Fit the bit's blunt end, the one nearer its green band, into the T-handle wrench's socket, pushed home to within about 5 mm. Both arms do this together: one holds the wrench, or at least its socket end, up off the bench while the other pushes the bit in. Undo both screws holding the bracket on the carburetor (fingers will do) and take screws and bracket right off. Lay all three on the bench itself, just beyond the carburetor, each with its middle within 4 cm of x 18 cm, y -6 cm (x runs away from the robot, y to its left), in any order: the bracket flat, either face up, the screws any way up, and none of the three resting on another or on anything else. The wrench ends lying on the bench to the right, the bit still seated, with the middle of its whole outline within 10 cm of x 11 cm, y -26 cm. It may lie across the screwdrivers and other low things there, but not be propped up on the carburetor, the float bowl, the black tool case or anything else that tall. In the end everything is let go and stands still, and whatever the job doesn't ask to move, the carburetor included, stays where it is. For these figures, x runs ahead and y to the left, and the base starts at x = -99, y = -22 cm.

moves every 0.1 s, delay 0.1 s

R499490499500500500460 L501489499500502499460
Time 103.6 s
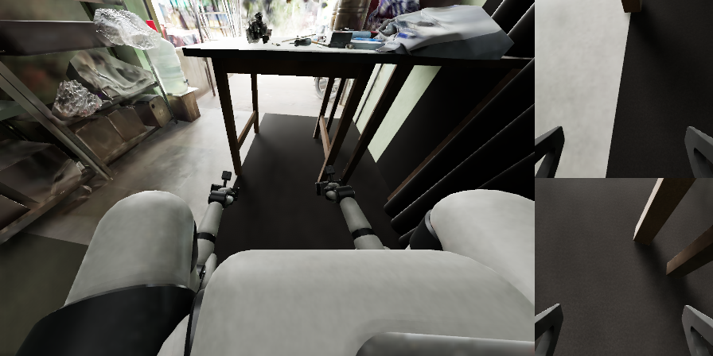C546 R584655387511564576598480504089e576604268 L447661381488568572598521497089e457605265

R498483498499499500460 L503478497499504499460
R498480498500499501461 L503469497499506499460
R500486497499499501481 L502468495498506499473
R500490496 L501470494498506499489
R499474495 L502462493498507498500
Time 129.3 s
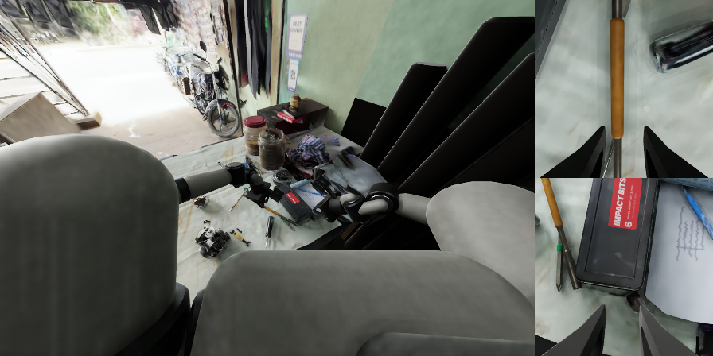C546 R549625330464583543577500564025e622552259 L499642344521597488447501415028e431561287

hold
L502504502
L503508504500501500500
L502507503
L501505502
L500505503
L499506502
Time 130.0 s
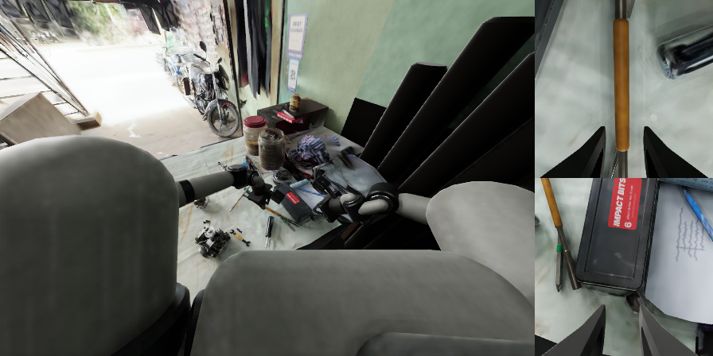C546 R549625331464583543577500564025e622552259 L500646345521597487446501416028e433563288

L499506501
L499506502
L499506502
L500502502
L500499502
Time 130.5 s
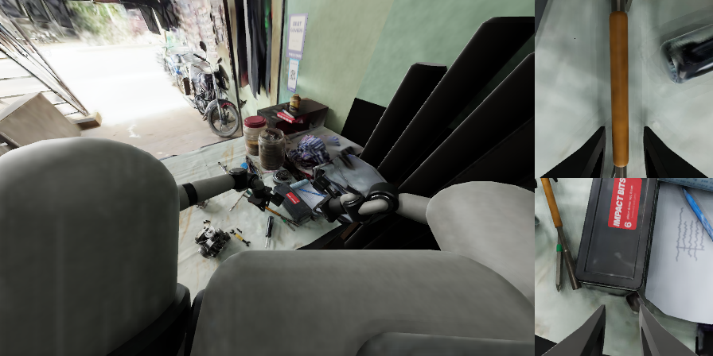C546 R549625331464583543577500564025e622552259 L500650345521597487446500416028e434565288

L499497503
L499497503
L499497503
L499498502
L499498501
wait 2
L499499500500500500472
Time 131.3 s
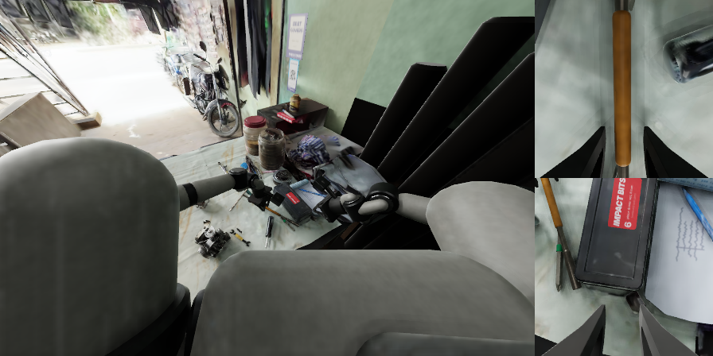C546 R549625331464583543577500564025e622552259 L500649345521597487446501416028e434565288

L499499500499500500472
L499499500499500500486
L499499500500500500490
L500499499500500500490
L500499498499500500490
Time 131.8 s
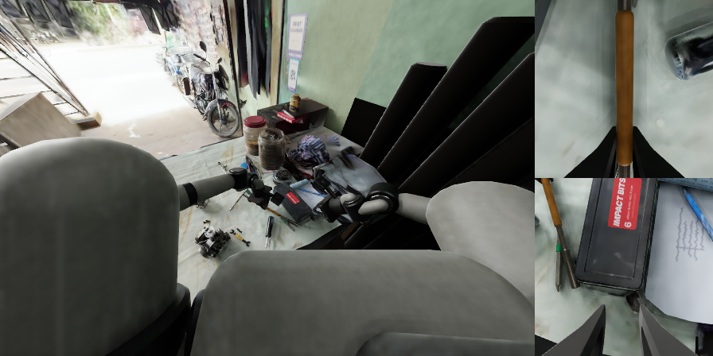C546 R549625331464583543577500564025e622552259 L500649346521597488446501416011e434564288

hold
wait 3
L497488500
L493476500
L487467502
L483464505
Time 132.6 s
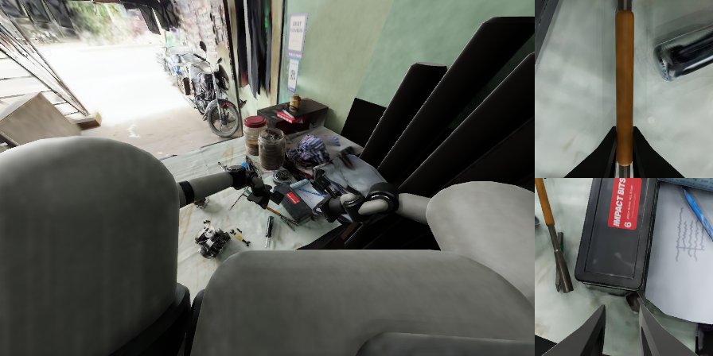C546 R549625331464583543577500564025e622553259 L499645344522597486445500416011e432562287

R489503496499500499500e495503508 L475470505501498501490
R477506492497500498500e489520507 L468475504501496501490
R479500498 L473484503500497501490
R476500495499501498500 L473488503500497500490
R471509484495501496500e456584477 L469492504501496499490
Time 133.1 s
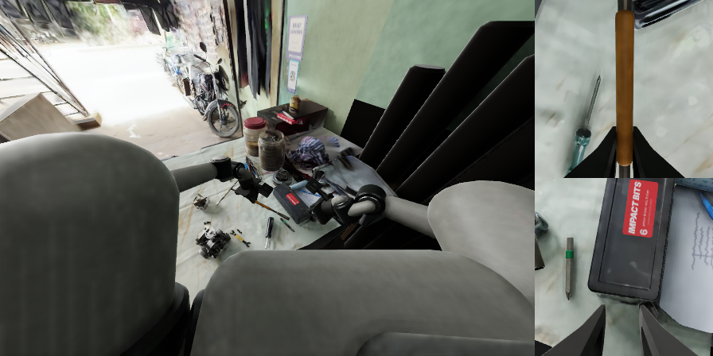C546 R543629329467585542576497565025e616564258 L486636344521597487448500414011e424554282

R462511480493501501500 L466495503501495500490
R477502492497500502500 L476498502500496501490
R493496500 L494498502
R501497500 L503497502
R501498500 L503497502
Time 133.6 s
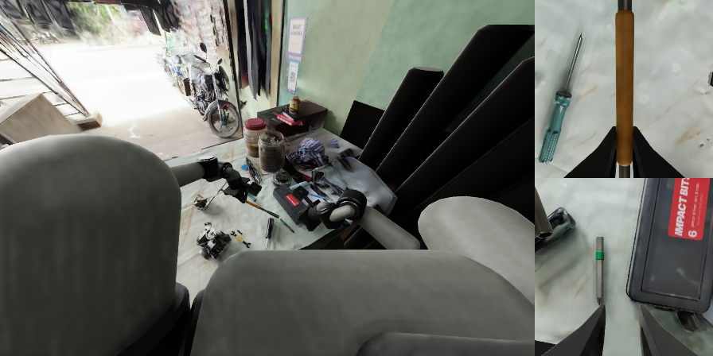C545 R534632328468588536576501565025e604586256 L477634349521597487453499412011e422548284

L503497502
L503497503
R500498500 L503496503
L502497501
L502498500
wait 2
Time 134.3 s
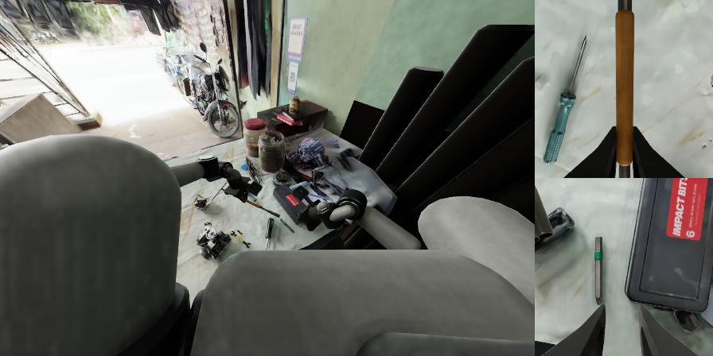C545 R534631329468588536576501565025e604586256 L478633349522597488453500412011e422548284

hold
L489499501500499500490
L479499501500497499490
R491505499499499497500 L465498501500495500490
R482512498498498495500 L454500501500494502490
R482509499499499497500 L466500500500496501490
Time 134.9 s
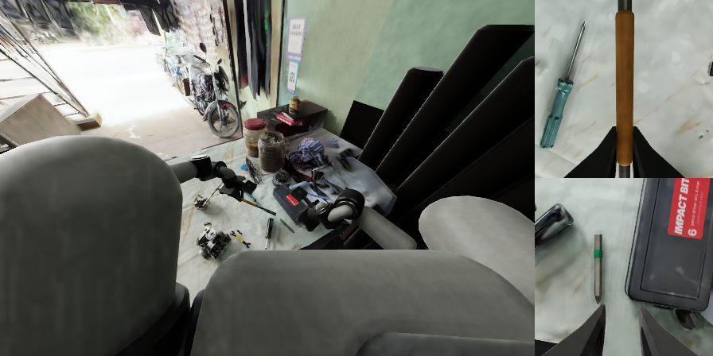C545 R533633328470589535575499566025e602588257 L471632350525596489455502411011e420547282

R488508502500499497500 L472500500499496500490
R490512501500499497500 L475499500499496500490
R490513499499499497500e484510500 L473499500500496501490
R493509501e485510498 L475499500500497501490
R492509498 L480499500
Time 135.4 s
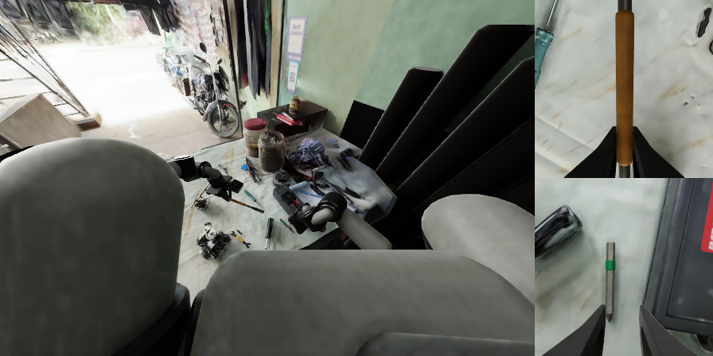C545 R527638329476590535574494567025e594594259 L459632350526596491460502408011e417544279

R496512495 L484499500499498501490
R498510497 L485499499
R498508497 L486499499500498501490
R499509497e495504494 L485499499
R499508497499499500500e494504493 L486499499499498500490
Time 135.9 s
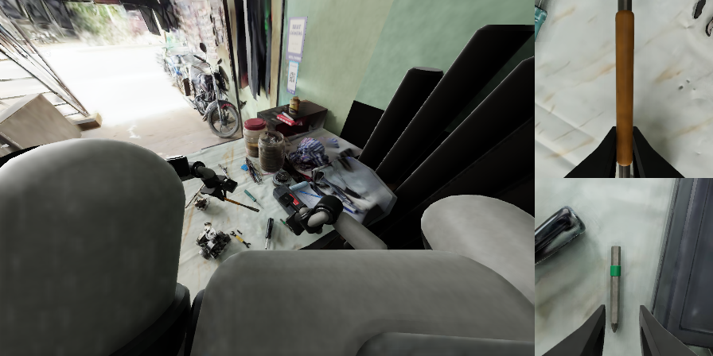C545 R527642329476591535574494567025e592595258 L455632350526596491462501408011e417543278

R497508495 L486499499
R498504498 L489499499
R498502499 L492499498
R498501499 L494499498
R498501499 L494499498
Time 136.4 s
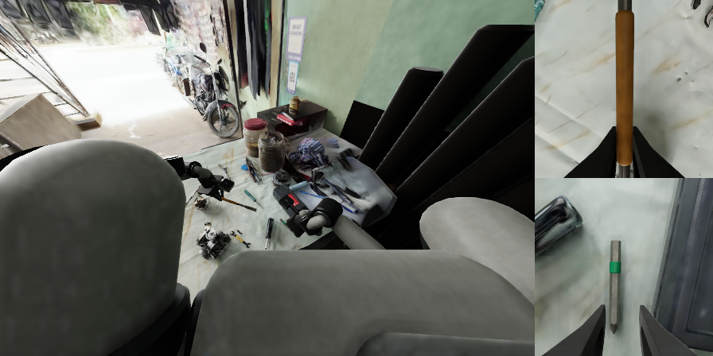C545 R527644328476591534574495567025e591596256 L452632351527596491463502407011e416543278

R498501499 L494499498
R498501499 L494498499
R498500499 L495499499
R498500499 L497499499
L498499499
hold
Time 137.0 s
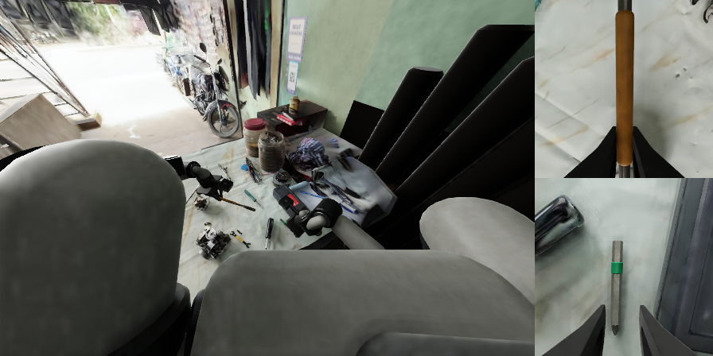C545 R527644328475591533574495567025e591596256 L451632351526596491463501407011e416543277

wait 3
R499503499
R498507498500499500500
R499506498
R501505499
R502505501500499499500
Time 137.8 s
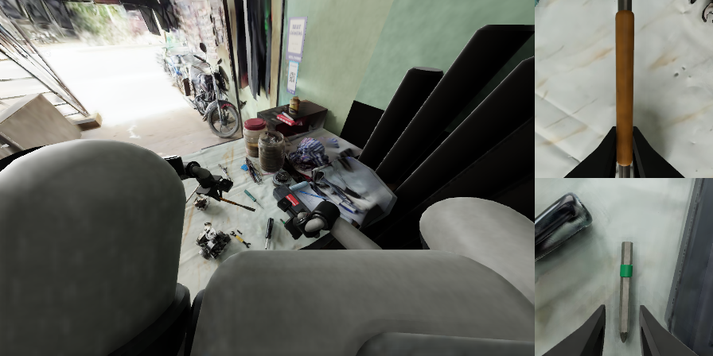C545 R525647327474591533573496568025e591596256 L451632351526596491463501407011e416543277

R502505500
R502505500e498501497
R503504503e498501496
R501503501
hold
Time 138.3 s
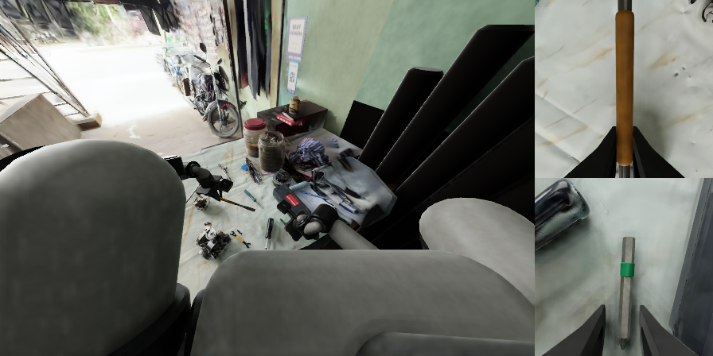C545 R525650327474591532572496569025e591596255 L451632351526596491463501407011e416543277

hold
R501499501
R501499501
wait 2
R501499501500500500475
R501499501500500500475
R502499501500500500488
